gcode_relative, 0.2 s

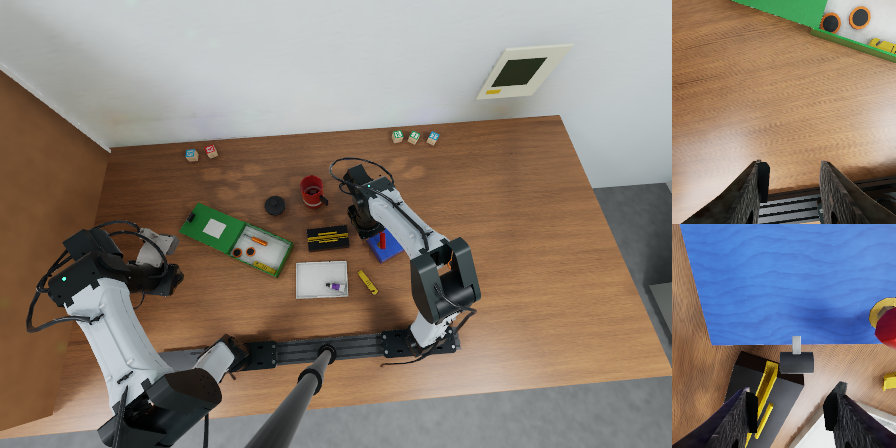R 327 -124 96, 2 3 -100, -93 -37 -3, 48. L 200 362 214, 20 -3 -98, -20 -98 -1, 35. Camera 55 -27 896, 34 -2 -94, -8 -100 -1

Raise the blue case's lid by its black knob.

T1 G91 G1 X0.0 Y0.0 Z0.0 A0.3 B-0.1 C0.0 S47.5
T2 G91 G1 X0.0 Y0.0 Z0.0 A0.0 B0.0 C0.0 S36.4
